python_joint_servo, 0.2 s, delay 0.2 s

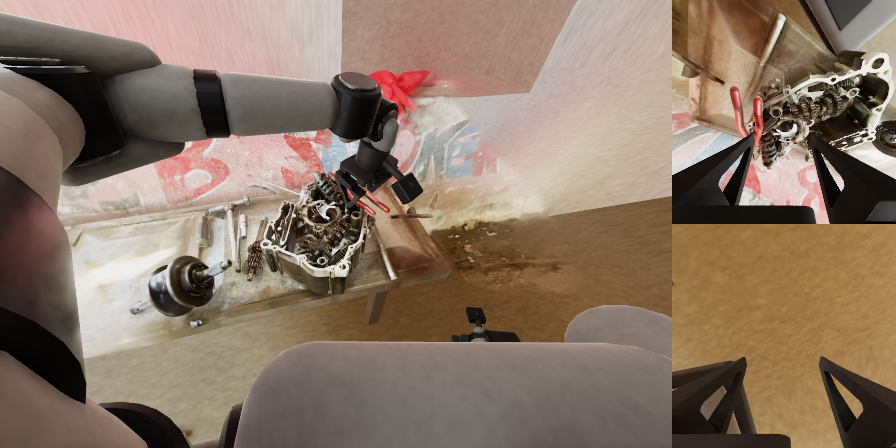R joints 35 21 14 -109 5 56 -2, 290 -358 -269, 24 -20 -95, -14 -98 17, 89. L joints -79 34 -72 -113 -18 25 -86, 467 8 191, 13 12 -98, -70 71 0, 70. Torso joints 291. Base. Camera 65 60 515, 69 0 -72, 0 -100 0
right.servo_j([0.613, 0.366, 0.249, -1.897, 0.090, 0.975, -0.041])
right.gripper.move(0.089)
left.servo_j([-1.384, 0.595, -1.249, -1.964, -0.306, 0.429, -1.508])
left.gripper.move(0.070)
torso.move(0.291)
base.move(0.000, 0.000, 0.000)

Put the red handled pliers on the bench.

left.gripper.move(0.071)
base.move(0.020, 0.000, -0.019)
